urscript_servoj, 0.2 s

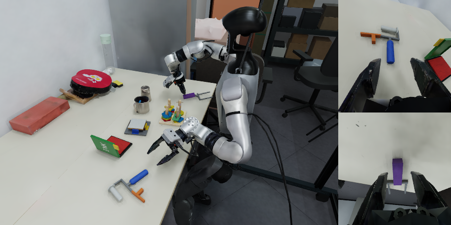R joints -96 -34 122 43 85 77 43, 271 -221 46, -32 -15 -94, 44 -90 -1, 39. L joints 19 49 -15 -37 -63 -23 81, 213 315 71, 57 71 -42, 82 -46 34, 50. Camera -16 792 627, 28 -77 -57, -94 -35 0
servoj([-1.6738, -0.5903, 2.1300, 0.7586, 1.4777, 1.3453, 0.7565]) # right
rq_move(135) # right
servoj([0.3253, 0.8562, -0.2648, -0.6425, -1.0970, -0.4037, 1.4121]) # left
rq_move(102) # left

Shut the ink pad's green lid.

rq_move(131) # right
servoj([0.2679, 0.8647, -0.2836, -0.6311, -1.1132, -0.3562, 1.4218]) # left
rq_move(228) # left
